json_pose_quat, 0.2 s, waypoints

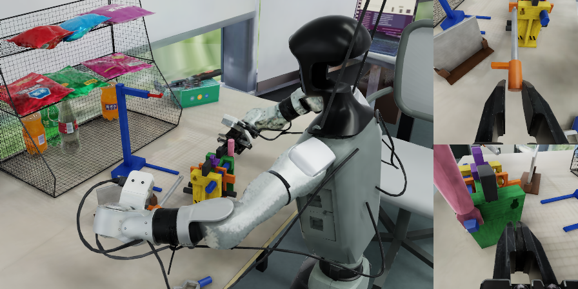R 314 -67 71, 14 93 -35, 99 -15 0, 3. L 275 242 109, 21 -80 -57, -97 -26 0, 16. Camera -261 819 710, 48 -73 -49, -84 -55 0
{"right": {"position": [0.314, -0.067, 0.071], "rotation": [0.371, -0.624, -0.535, -0.432], "gripper": 0.003}, "left": {"position": [0.275, 0.242, 0.109], "rotation": [0.284, 0.702, -0.539, 0.368], "gripper": 0.016}}

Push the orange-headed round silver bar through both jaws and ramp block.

{"right": {"rotation": [0.372, -0.623, -0.536, -0.432], "gripper": 0.002}, "left": {"position": [0.271, 0.237, 0.103], "rotation": [0.289, 0.695, -0.548, 0.364], "gripper": 0.000}}
